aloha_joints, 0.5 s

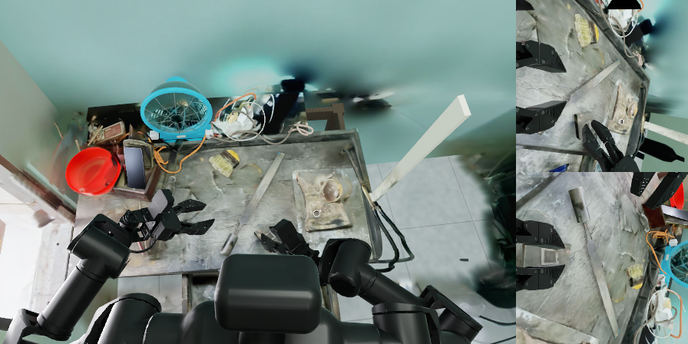R joints -4 -42 43 -135 -51 52 -27, 337 -11 43, 51 48 -71, 68 -73 -1, 27. L joints 22 53 10 -136 29 44 -38, 366 177 125, 41 -64 -65, -84 -54 1, 49. Camera -21 -3 1192, 45 3 -89, 3 -100 -1
[0.392, 0.921, 0.177, -2.368, 0.501, 0.772, -0.664, 0.46, -0.070, -0.728, 0.747, -2.351, -0.886, 0.906, -0.473, 0.25]

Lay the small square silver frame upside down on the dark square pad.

[0.391, 0.920, 0.186, -2.377, 0.503, 0.765, -0.666, 0.47, -0.047, -0.723, 0.744, -2.333, -0.831, 0.878, -0.438, 0.00]
